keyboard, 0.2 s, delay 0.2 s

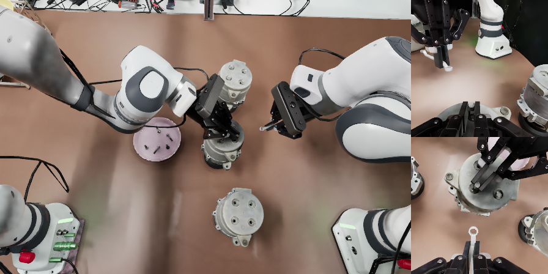R 204 608 279, -37 93 3, -32 -15 94, 7. L 94 624 259, 77 52 -37, -38 -10 -92, 13. Camera 838, 2 93 37, 100 -2 0

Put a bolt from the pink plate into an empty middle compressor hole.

R> x7 L> x13
